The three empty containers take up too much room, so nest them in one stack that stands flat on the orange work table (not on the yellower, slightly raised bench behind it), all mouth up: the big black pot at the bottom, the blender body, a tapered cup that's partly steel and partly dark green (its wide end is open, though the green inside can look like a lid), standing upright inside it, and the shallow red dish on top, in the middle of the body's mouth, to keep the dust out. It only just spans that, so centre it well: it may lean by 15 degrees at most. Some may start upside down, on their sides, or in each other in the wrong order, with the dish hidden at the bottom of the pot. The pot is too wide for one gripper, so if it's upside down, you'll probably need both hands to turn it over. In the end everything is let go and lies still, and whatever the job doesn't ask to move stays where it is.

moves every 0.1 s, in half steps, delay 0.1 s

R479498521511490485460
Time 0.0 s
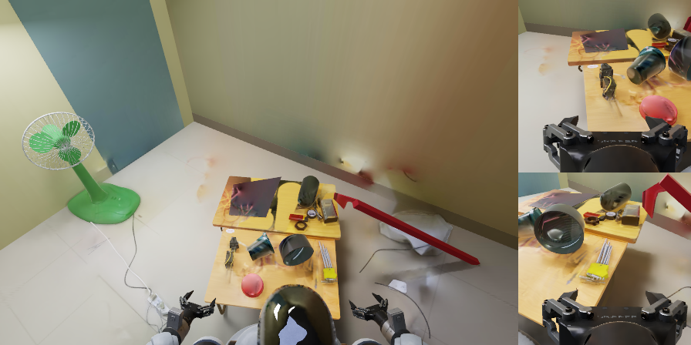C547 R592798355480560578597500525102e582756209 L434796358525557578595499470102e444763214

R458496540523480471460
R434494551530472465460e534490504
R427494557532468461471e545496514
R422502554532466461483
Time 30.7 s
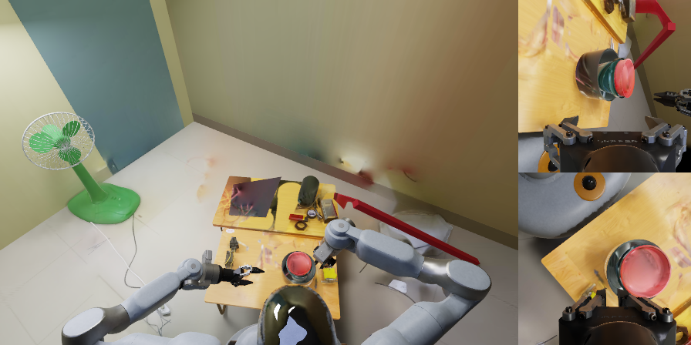C547 R555782379490599509431487571018e636700323 L491787370585551514550414507101e372714296

R546482502
R514492503
hold
hold
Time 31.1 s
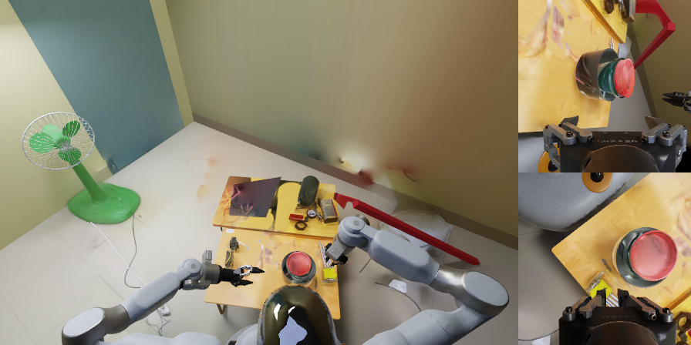C547 R563779379490599509431486572018e640700315 L491787370585551514550414507101e372714296

hold
hold
hold
hold
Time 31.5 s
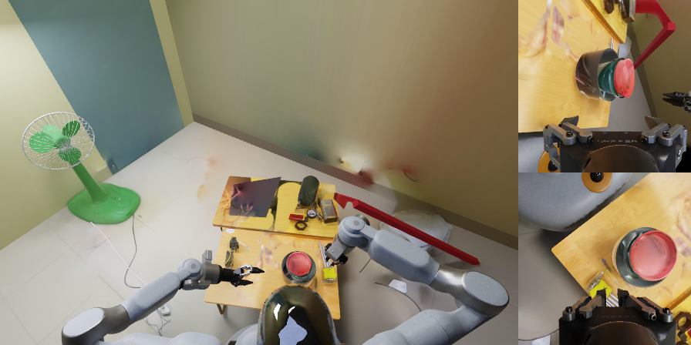C547 R563779379490599509431486571018e640700315 L491787370585551514550414507101e372714296

hold
hold
hold
hold
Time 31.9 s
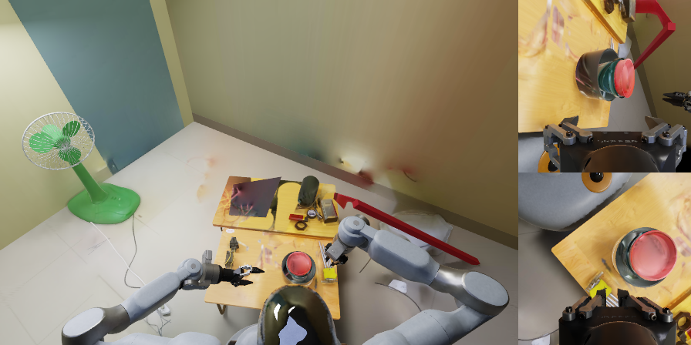C547 R563779379490599509431486571018e640700315 L491787370585551514550414507101e372714296

hold
hold
hold
hold
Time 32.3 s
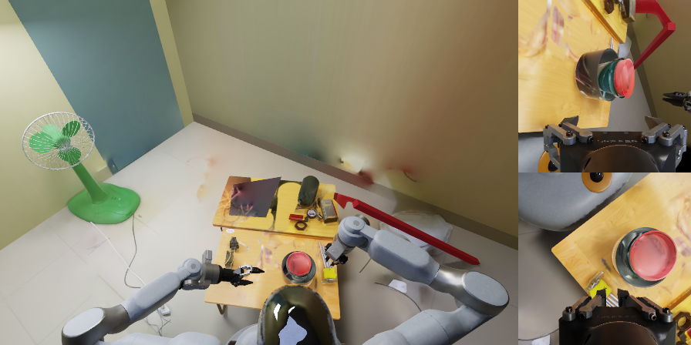C547 R563779379490599509431486571018e640700315 L491787370585551514550414507101e372714296

done
